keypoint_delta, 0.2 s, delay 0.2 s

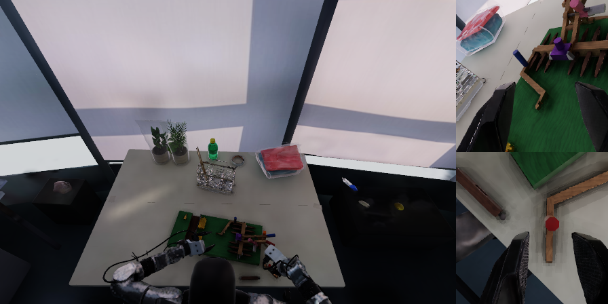R 219 1001 278, -29 92 27, 70 1 71, 34. L -44 947 369, 85 26 46, 30 48 -82, 51. Camera 1073, 2 73 69, 100 -3 0

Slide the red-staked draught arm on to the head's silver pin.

R501500501496500499503500505 L500500500502502496499498504
